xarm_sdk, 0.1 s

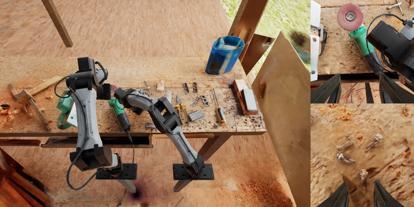R 374 96 28, 39 -26 -88, -61 -79 -4, 34. L 278 243 300, 45 1 -89, -1 -100 -1, 51. Camera -184 4 918, 56 0 -83, 0 -100 1
right.set_servo_cartesian([374.0, 95.6, 27.6, -177.3, -27.8, -38.9])
right.set_gripper_position(293)
left.set_servo_cartesian([277.6, 242.6, 299.9, -179.3, -27.0, -0.9])
left.set_gripper_position(442)

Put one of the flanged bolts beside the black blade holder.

right.set_servo_cartesian([371.0, 91.6, 6.4, -180.8, -27.6, -37.3])
right.set_gripper_position(285)
left.set_servo_cartesian([277.4, 242.3, 300.1, -179.3, -27.0, -0.9])
left.set_gripper_position(444)
